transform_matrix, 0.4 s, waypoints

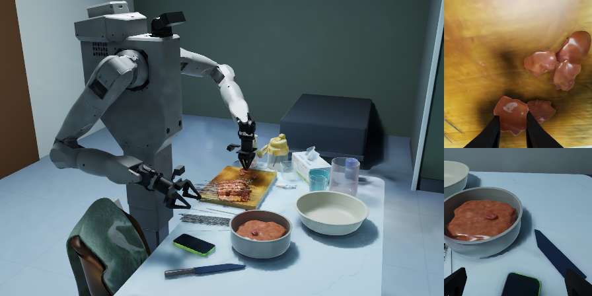R 381 -349 189, 94 -1 -34, -1 -100 2, 89. L 393 270 84, 1 -2 -100, 17 98 -2, 24. Camera 976 -1648 915, -33 88 -34, 94 35 0
right matrix: 0.339 -0.008 0.941 0.381 0.013 -1.000 -0.013 -0.349 0.941 0.017 -0.338 0.189; gripper: 0.089
left matrix: -0.985 0.175 0.007 0.393 0.175 0.984 -0.017 0.270 -0.009 -0.015 -1.000 0.084; gripper: 0.024

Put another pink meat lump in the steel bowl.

right matrix: 0.339 -0.008 0.941 0.380 0.010 -1.000 -0.012 -0.349 0.941 0.014 -0.339 0.186
left matrix: -0.970 -0.218 -0.109 0.448 -0.208 0.973 -0.099 0.151 0.128 -0.074 -0.989 0.145; gripper: 0.018
